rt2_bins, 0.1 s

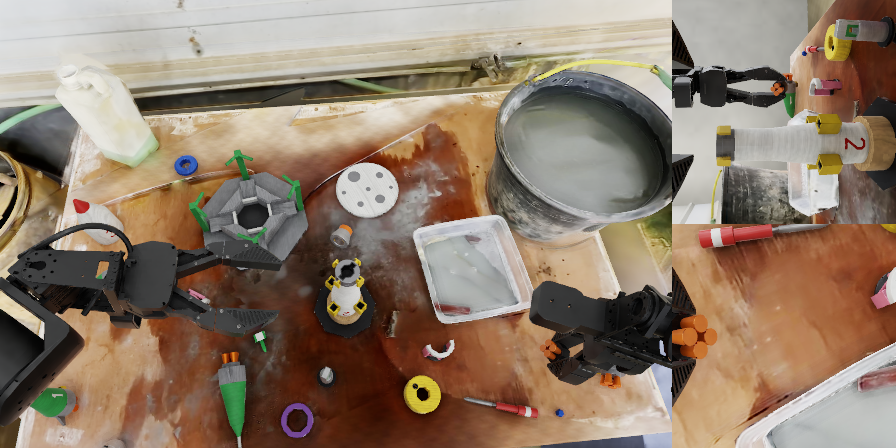R 244 -359 63, 0 3 -100, 92 -40 -1, 32. L 330 62 219, -6 -96 -26, 100 -7 0, 60. Camera 155 -5 761, 44 -3 -90, -7 -100 0

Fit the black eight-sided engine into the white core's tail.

0 135 128 135 128 128 128 255 131 123 126 129 128 115 113
